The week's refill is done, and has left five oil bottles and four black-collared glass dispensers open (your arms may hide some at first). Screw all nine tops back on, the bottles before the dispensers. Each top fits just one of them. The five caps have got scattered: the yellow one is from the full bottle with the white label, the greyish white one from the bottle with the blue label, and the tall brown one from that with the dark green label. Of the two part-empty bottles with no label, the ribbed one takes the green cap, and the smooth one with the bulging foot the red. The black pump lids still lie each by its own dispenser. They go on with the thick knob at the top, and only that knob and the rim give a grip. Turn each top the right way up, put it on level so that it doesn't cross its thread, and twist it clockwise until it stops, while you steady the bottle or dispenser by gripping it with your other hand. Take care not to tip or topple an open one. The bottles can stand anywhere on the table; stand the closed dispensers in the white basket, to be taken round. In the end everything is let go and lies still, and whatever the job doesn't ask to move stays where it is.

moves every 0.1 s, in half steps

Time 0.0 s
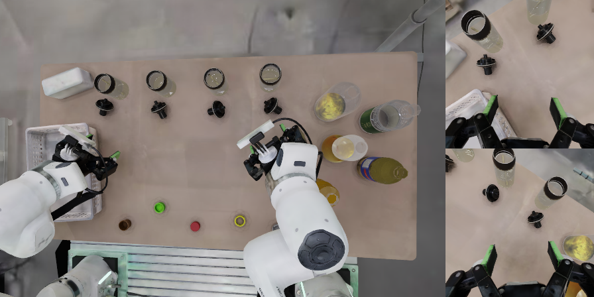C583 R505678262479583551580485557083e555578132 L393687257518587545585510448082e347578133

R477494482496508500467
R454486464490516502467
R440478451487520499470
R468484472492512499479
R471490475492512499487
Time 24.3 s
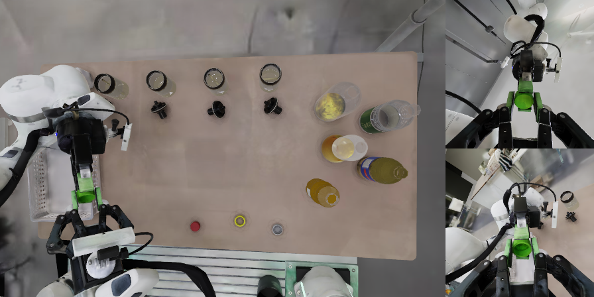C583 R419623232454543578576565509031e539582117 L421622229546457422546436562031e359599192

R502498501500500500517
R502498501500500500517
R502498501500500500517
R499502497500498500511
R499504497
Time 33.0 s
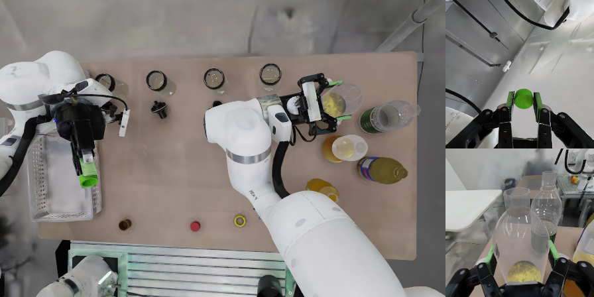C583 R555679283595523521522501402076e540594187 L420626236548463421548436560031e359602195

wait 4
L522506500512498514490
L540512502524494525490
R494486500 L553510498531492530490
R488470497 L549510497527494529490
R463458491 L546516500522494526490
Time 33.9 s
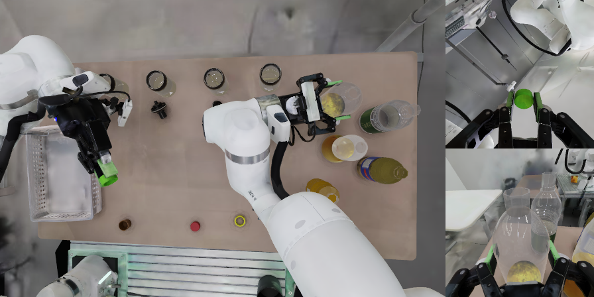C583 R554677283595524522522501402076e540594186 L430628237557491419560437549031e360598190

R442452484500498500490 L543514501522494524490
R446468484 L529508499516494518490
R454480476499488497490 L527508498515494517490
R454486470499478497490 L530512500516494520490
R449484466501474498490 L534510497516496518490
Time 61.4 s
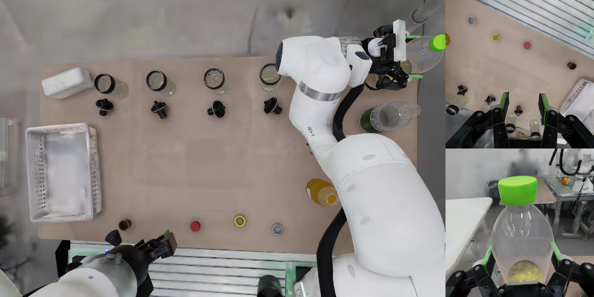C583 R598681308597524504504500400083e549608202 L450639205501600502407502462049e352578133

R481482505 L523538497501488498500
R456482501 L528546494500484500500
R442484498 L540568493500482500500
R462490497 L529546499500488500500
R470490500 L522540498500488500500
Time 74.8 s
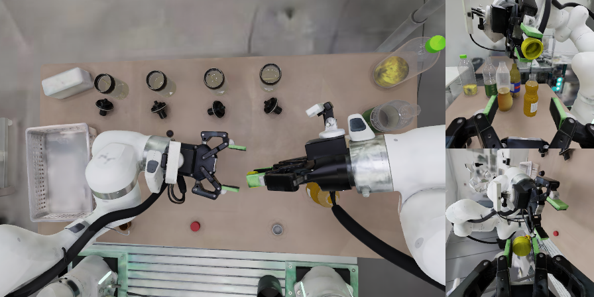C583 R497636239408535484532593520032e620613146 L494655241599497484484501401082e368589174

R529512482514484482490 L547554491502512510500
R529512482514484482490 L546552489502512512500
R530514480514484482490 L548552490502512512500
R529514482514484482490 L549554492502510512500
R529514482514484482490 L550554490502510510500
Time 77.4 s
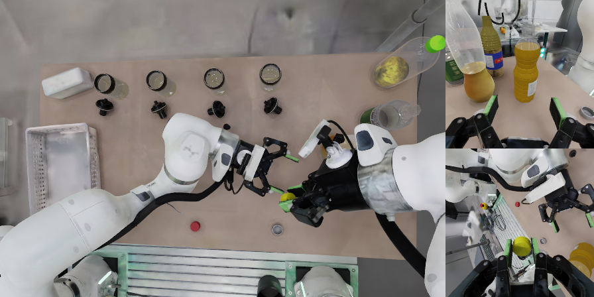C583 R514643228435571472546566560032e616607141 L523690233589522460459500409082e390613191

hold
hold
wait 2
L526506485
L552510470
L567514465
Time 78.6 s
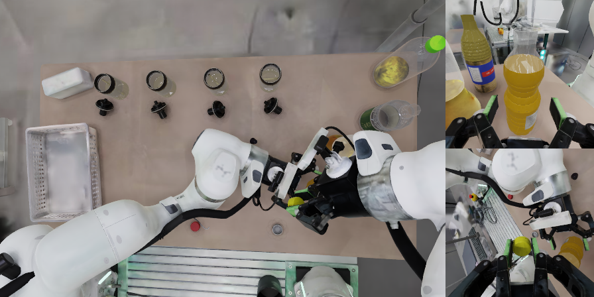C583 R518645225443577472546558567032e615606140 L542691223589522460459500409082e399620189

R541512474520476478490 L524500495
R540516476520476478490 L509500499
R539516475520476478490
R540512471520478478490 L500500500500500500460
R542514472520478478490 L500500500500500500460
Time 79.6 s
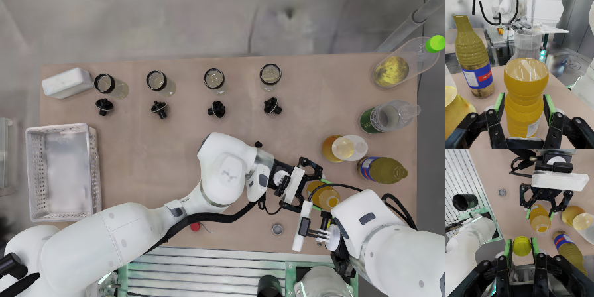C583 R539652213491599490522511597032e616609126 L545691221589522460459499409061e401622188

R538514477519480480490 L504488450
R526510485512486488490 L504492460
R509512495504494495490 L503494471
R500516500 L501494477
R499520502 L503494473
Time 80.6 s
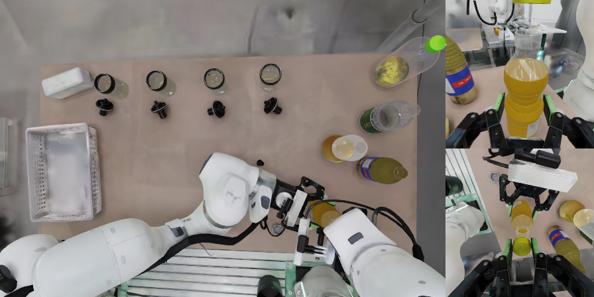C583 R545660209502600499513501599032e619614119 L546691208589523460459499409061e400617184

R499516502 L500502500
R499510502
hold
hold
hold
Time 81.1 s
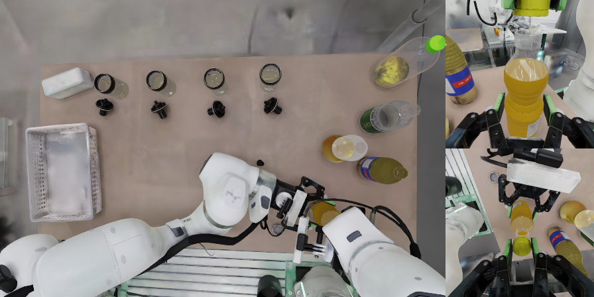C583 R544661210502600499513501599032e619615119 L546691208589522460459500409061e400617184

hold
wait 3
R495504502
R492508503
R492510503501502503490
R494512504
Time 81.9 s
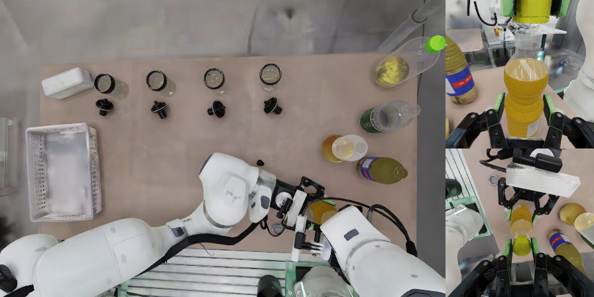C583 R543663210500600500513500599032e619615120 L546691208589522460459500409061e400617184

R497514503
R497514501
R497512501
R500512500
R500514500
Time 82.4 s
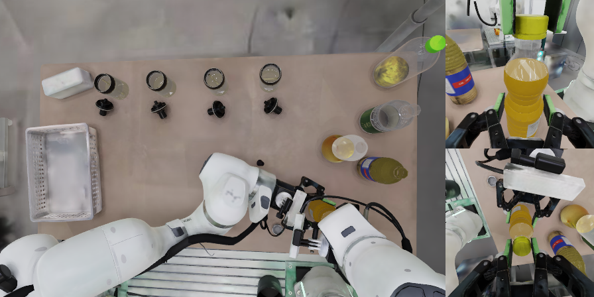C583 R543666210500600500513500599032e619615120 L546691208589522460459500409061e400617184

R500516500
R500514500
R500518500
R500500500
hold
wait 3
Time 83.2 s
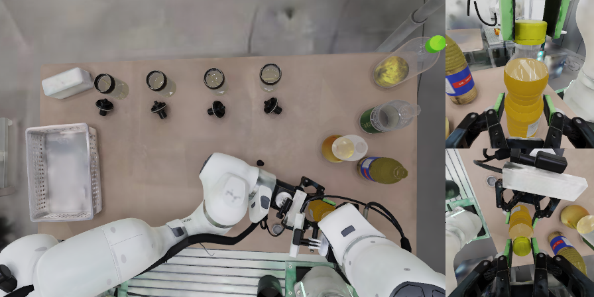C583 R543666211500600500513500599032e619616119 L546691208589522460459500409061e400617184

R500504500
R500504500
R500504500
R500504500
R500504500
R500504500
R500504500
R500504500
R500530500500520500490
R500532500500540500490
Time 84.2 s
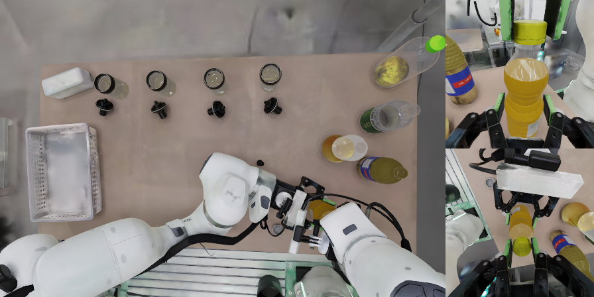C583 R543667211499600500523500597032e618614117 L546691208589522460459500409061e400617184

R500530500500558500490
R501520498498568499490
R500512496496578498490
R500508496496586498490
R500508494498590499490
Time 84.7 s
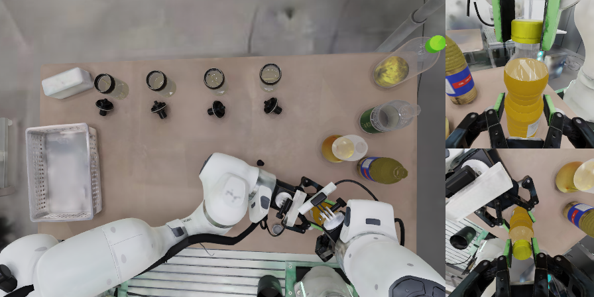C583 R543668211499600500580501560032e607606109 L546691208589522460459500409061e400617184

R500500500500500500490
R500500500500500500490
R503500499497522501490
R501500498500514500490
hold
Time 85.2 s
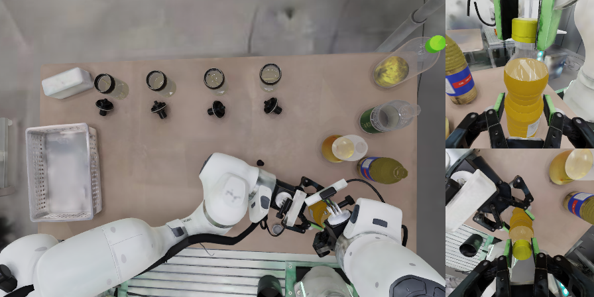C583 R543668211499600500585501552032e603603106 L546691208589522460459500409061e400617184

Re514508508
Re516508509
hold
R501504498
hold
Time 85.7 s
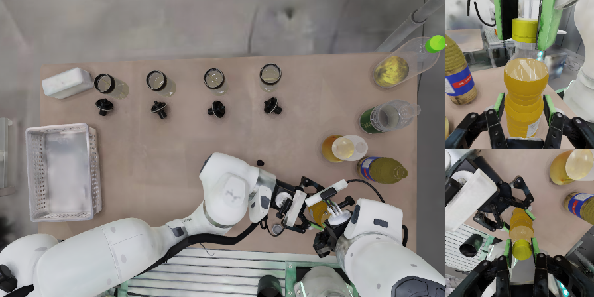C583 R543668211498600501585501553032e604604107 L546691208589522460459500409061e400617184

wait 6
R500530500
R500532500
R501530498498512499490
R501522498498524499490
R502514496496528498490
R500508496496528498490
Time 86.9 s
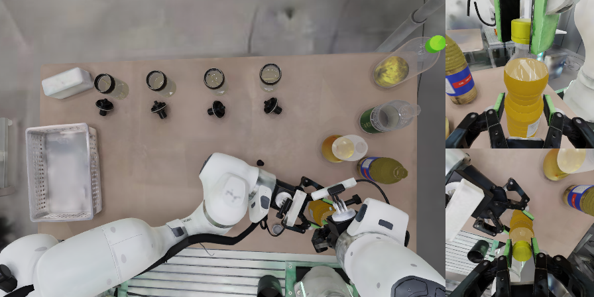C583 R543668212498600501593501538032e602603105 L546691208589522460459500409061e400617184

R500506496496532498490
R498506495498536499490
R498506495497552501490
R498510495497566501490
R495512496497570501490e439474475
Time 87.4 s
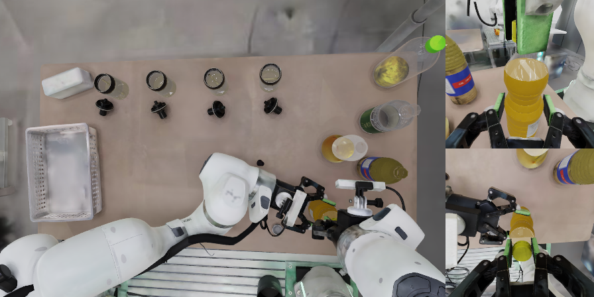C583 R544668212499600501600502491032e595600102 L546691208589522460459500409061e400617184

R493514495497568501490e438476476
R492512494497568503490
R489512495497568503490
R487512495497568501490
R484510496499570502490
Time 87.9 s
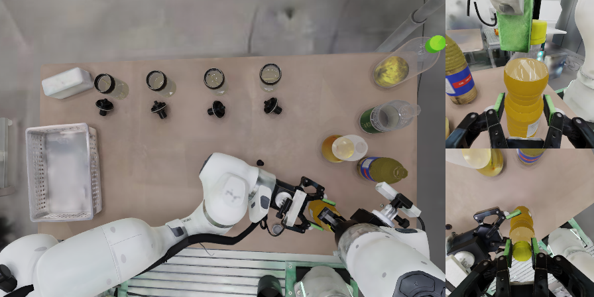C583 R545669211499600501574501433032e582596097 L546691208589522460459500409061e400617184

R484510498498570504490
R486510498498568504490
R485508500498568504490e444488490
R484508502501568503490e442490489
R484506502501538503490
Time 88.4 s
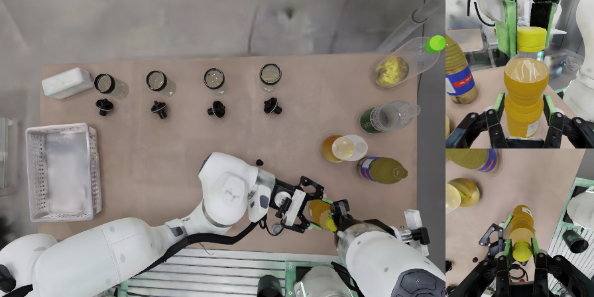C583 R545670211499600501524501403032e570594093 L546691209589522460459500409061e400617184

R484506502501508503490
R484506502 L503502497
R484506502 L503502497
R500500500500500500490 L503502497
L503502497
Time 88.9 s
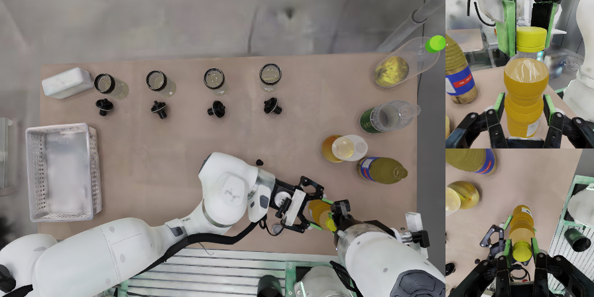C583 R545670210499600501520501402032e569594093 L546691208589522460459500409061e400617184

R500498500 L503502497
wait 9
R497502501
hold
hold
hold
hold
hold
hold
hold
R499526502
R499530502
R497530501500512500490
R498526499500524500490
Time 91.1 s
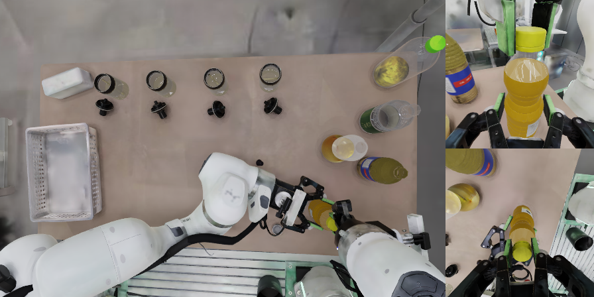C583 R545670211499600502517502401032e569594093 L546691209589522460459499409061e400617184

R498520499500530500490
R498514499500528500490
R497512501500532500490
R497512501500536500490
R497510501500552500490
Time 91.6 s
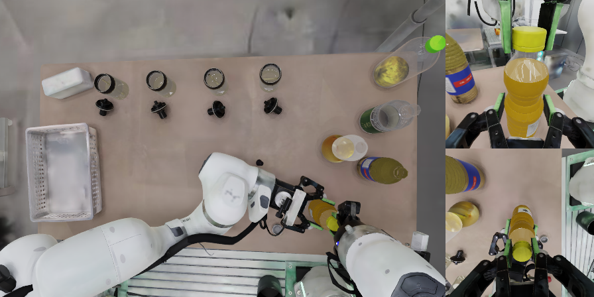C583 R545670210500600502488502401032e564594091 L546691209589522460459499409061e400617184

R498512504500566500490
R498508504500570500490 L502502496
R500510506500570500490 L502502496
R501510507500570500490e436498502 L502502496
R501512507500570500490e432500502 L502502494
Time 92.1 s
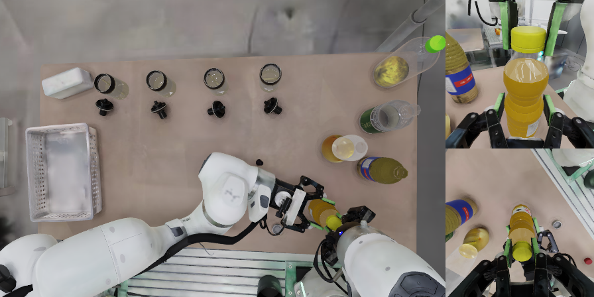C583 R544670210500600501432501427032e554594090 L546691209589522460459499409061e400617184

R501512507502560501490e445500503 L502502494
R503516508502526496490 L502502494
R500500500500500500490 L501502492
L501502492
R501498498 L501502492
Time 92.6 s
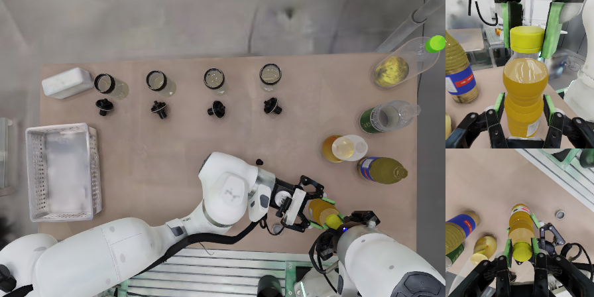C583 R544670210500600502420501440032e548594090 L546691209589522460460499409061e400617184

L501502492
L501502492
L500502494
R502502501 L500502494
L500502494
L500502494
L500502494
L500502494
L500502494
L500502494
L500502494
R502528501 L500502494
R502532501 L500502494
R502532501501512498490 L501502492
R500526500499524497490 L501502492
R500500500500500500490 L501502492
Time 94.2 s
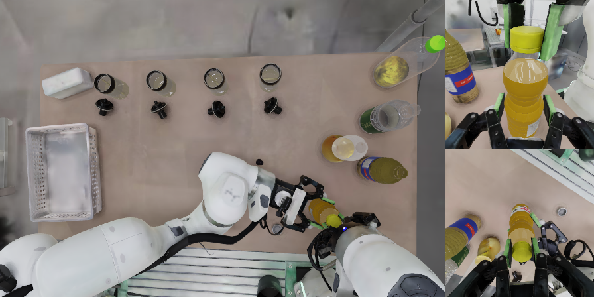C583 R543670210501600502416502446032e547595089 L546691209589522460460499409061e400617184

R500500500500500500490 L501502492
R501498498 L501502492
L500502494
L500502494
L500502494
L500502494
R500494500 L500502494
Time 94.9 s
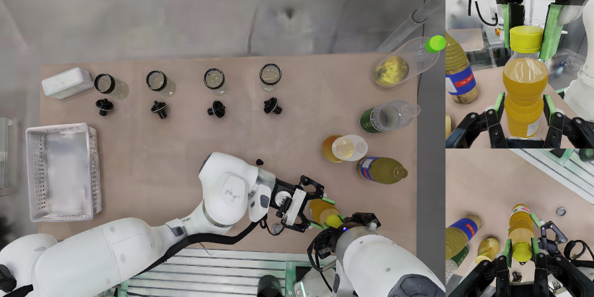C583 R544670210501600502415502447032e546595089 L546691209589522460460500409061e400617184

R500490500 L500502494
R500490500 L500502494
R499490502e485502500 L500502494
R499490502e487502499 L500502496
R499490502 L500502496
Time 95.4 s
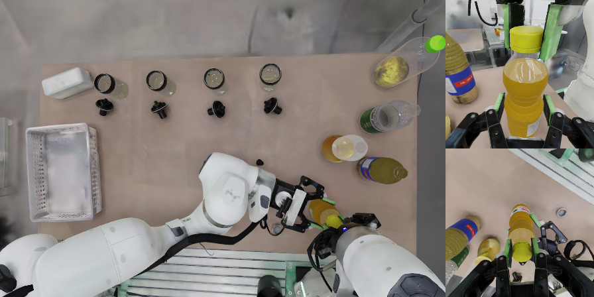C583 R544670210501600502415502447032e545595089 L546691209589522460459500409061e400617184

R499490502 L500502496
R499490502 L500502496
R499492502 L500502496
R499492502 L500504496
R497496501 L498506495
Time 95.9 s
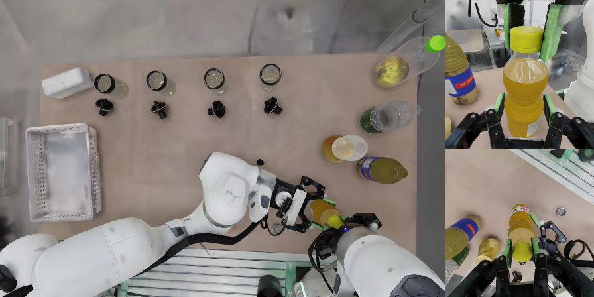C583 R544670210501600502415502447032e545595089 L547691209589521460459500409061e400617184

R497496501 L498506495
L498508495
L498508495
L498510495
L498510495
R500498500500500500514 L498510495
R500498500500500500513 L498510495
R500500500500500500513 L498510495
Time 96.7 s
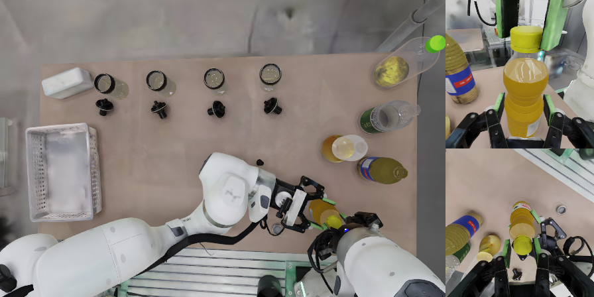C583 R543667211501600504415503447041e545595089 L546691208589522460459500409061e400617184

R502510494497500501508 L500502496
R505524493
R502510501
hold
hold
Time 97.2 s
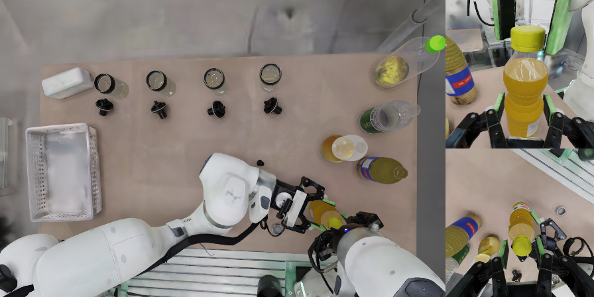C583 R543669210500600503415502447045e545595089 L546691208589522460459500409061e400617184

hold
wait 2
R500500500500484500500
R499498502498468499500
R500496504498464499500
R500496504500464500500
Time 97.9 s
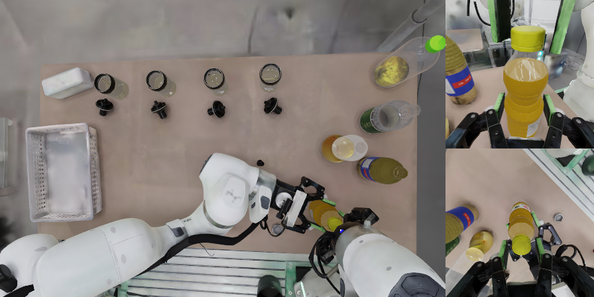C583 R543669210500600502427501432045e547594090 L546691208589522460459500409061e400617184

R501496503500462500500
R499496502500462500500
R498496504500464500500
R500496504500464500500
R500496504500462500500
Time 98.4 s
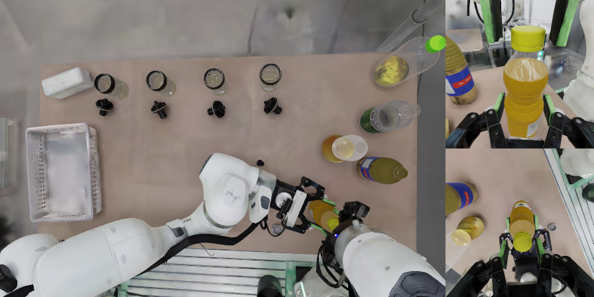C583 R542668211499600502458501409045e554593091 L546691208589522460459500409061e400617184

R500498504500462500500
R501498503500480500500e508496508
Re497498503
R502498501500500500460
R500500500500500500460
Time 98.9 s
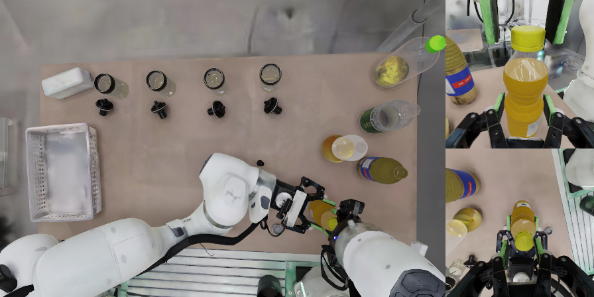C583 R542667211499600501470501405038e556593092 L546691208589522460459500409061e400617184

R500500500500500500460
R503500503501500498467
R502502505501500498469
R502502505501500498469
R502502505503500499469
R502502505
R502502505
R502502505
R503502503
R503502503
R503502503
R502502505
R502502505
R502502505
R502502505
R502502505
R502502505
R503502503
R503504503
R503504503
R503504503
R503504503
R503504503
R503504503
R503504503
R503504503
R503520503500510500490
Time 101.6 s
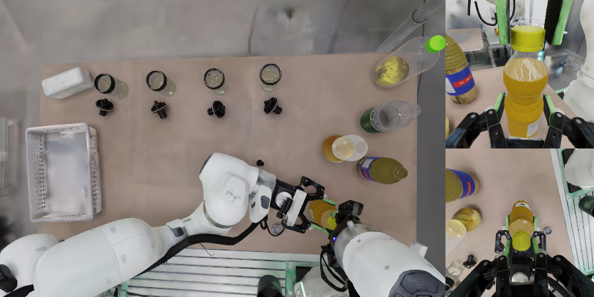C583 R542667211499600501469501405032e555593092 L546691208589522460459499409061e400617184

R503522503500520500490
R500500500500500500490
R500500500500500500490
R501498498
hold
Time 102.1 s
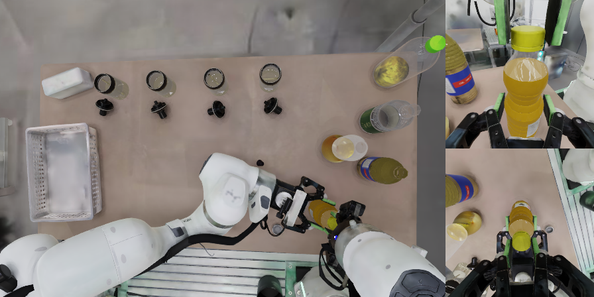C583 R542667211499600501464500407032e555593092 L546691208589522460459499409061e400617184

hold
hold
L498500499500500500521
L498500499500500500521
L498500499500500500521
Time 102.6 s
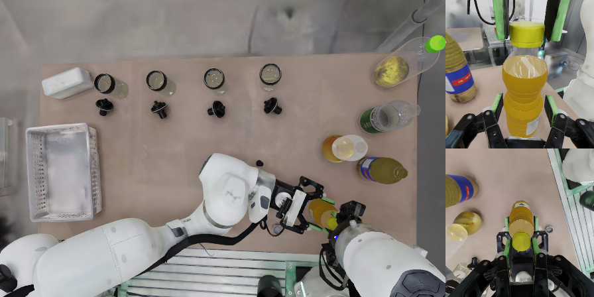C583 R542667211499600501463500407032e555593092 L546693208589522460459499409071e400617184

L502494501501502498515
L503490503501500498507
L502496501
hold
hold
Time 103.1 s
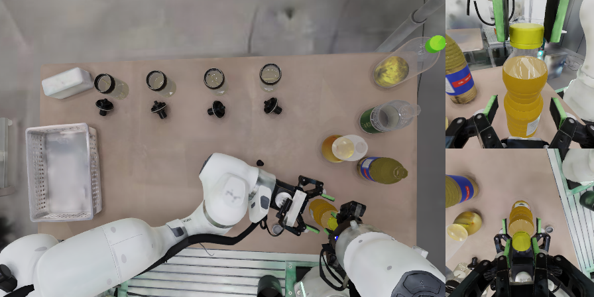C583 R542667211499600501463500407032e555593092 L546692208589522460459500409082e400617184

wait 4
L473492513
L447486523
L441484523
L442486519
L445488518
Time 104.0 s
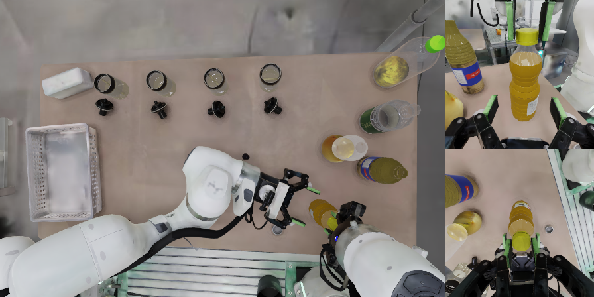C583 R542667211499600501463500407032e555593092 L535689214589522461460500409082e394610185

L449488518
L442480508500502504467
L442480498504500512467
L441476497503500514470
L440472488505498519479
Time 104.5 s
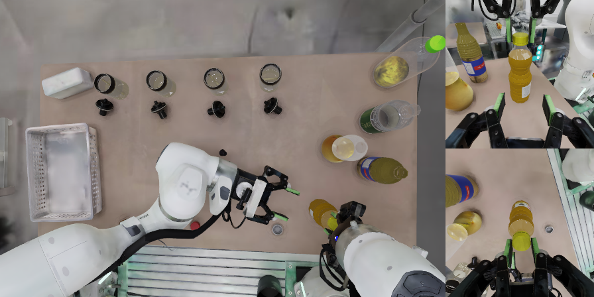C583 R542667211499600501463500407032e555593092 L521683216588529462460499408057e385599179

L444478474506498526488
L451476473509496525500
L450470470509496525500
L444480472507496529500
L449478477506498526500
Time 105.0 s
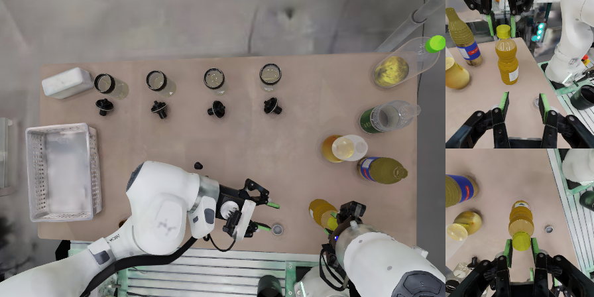C583 R542667211499600501463500407032e555593092 L509676209580551468464497407049e376588165

L448474474506496526500
L441486475507496529500
L448488478507496525500
L447488476508496527500
L439504479510496532500
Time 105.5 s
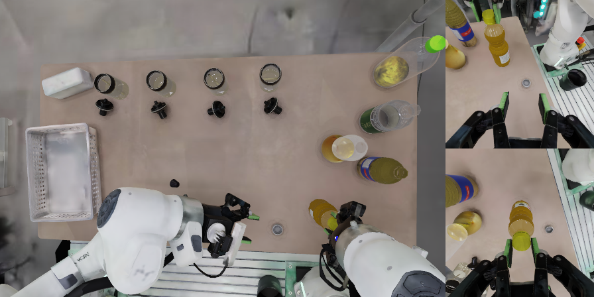C583 R542667211499600501463500407032e555593092 L496672203567570474468496405049e368581152

L450502484507496525500
L449504481505496524500
L440522482507496531500
L452516486508496527500
L454516485508496523500
